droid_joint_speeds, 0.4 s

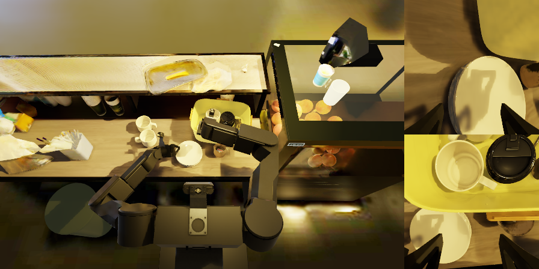R joints -73 12 83 -86 -104 -82 46, 514 -27 183, 26 5 -96, -20 -97 -11, 58. L joints 25 -39 -44 95 79 18 -36, 471 159 85, 53 -54 -65, -21 -83 53, 59. Camera -122 -27 1280, 50 2 -87, 1 -100 -2

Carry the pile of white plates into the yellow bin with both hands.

[1.33, -0.03, -0.78, -0.67, 0.68, 0.10, -1.29, 0.40, 0.00, 0.00, 0.00, 0.00, 0.00, 0.00, 0.00, 0.40]
